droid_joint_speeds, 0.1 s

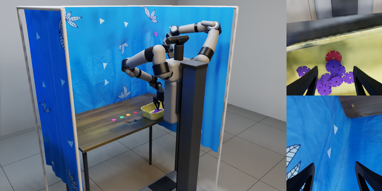R joints -148 58 -119 -106 -17 -34 -59, 362 -245 438, 49 -39 -78, 35 91 -24, 59. L joints -68 8 -99 -98 -27 -6 -64, 241 -99 55, -10 3 -99, 8 100 2, 52. Camera -1081 1152 824, 73 -59 -34, -63 -78 0

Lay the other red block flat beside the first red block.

[0.00, 0.00, 0.00, 0.00, 0.00, 0.00, 0.00, 0.33, 0.05, -0.04, -0.01, 0.06, -0.04, -0.01, 0.01, 0.41]
